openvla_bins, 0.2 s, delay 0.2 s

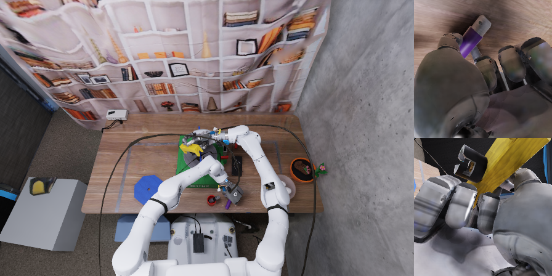R -100 28 987, -65 49 -58, 66 -1 -75, 14, tips -46 -151 229, -44 -172 228, -19 -137 132, 1 -142 128, 18 -151 119. L 145 373 1276, 6 23 97, 90 40 -16, 19, tips -76 150 220, -77 180 221, -42 139 132, -21 145 131, -2 149 119. Camera 1304, 1 -49 -87

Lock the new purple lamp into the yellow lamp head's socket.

128 128 128 128 128 128 0 128 128 128 128 128 128 128 128 128 128 128 128 128 128 128 127 124 122 129 128 129 0 128 128 128 128 128 128 128 128 128 128 128 128 128 128 128
